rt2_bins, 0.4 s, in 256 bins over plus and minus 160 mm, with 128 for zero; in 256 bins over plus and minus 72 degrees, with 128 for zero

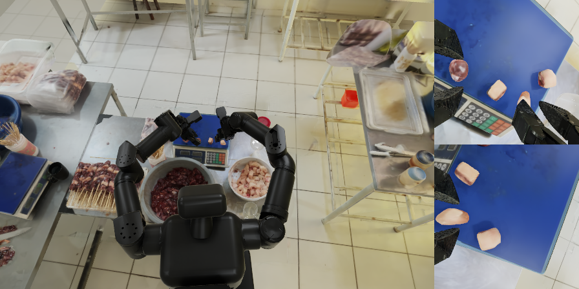R 602 -112 150, 31 8 -95, 24 -97 0, 36. L 608 29 152, 16 -42 -89, -93 -38 1, 41. Camera -180 -44 1427, 51 -2 -86, -6 -100 -1

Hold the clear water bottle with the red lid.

0 109 88 161 132 101 123 47 106 125 185 143 111 90 33
